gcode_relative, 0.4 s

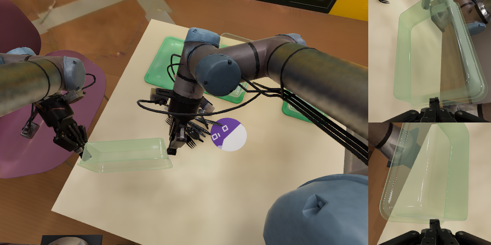R 290 24 108, -59 25 -77, 80 14 -58, 0. L 278 265 97, -73 -50 -47, -59 10 80, 0. Camera 67 -5 769, 42 -1 -91, -1 -100 0

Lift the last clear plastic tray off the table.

T1 G91 G1 X2.9 Y0.7 Z-2.9 A0.6 B7.0 C0.9 S0.0
T2 G91 G1 X-2.3 Y0.0 Z1.8 A0.8 B6.7 C1.0 S0.3
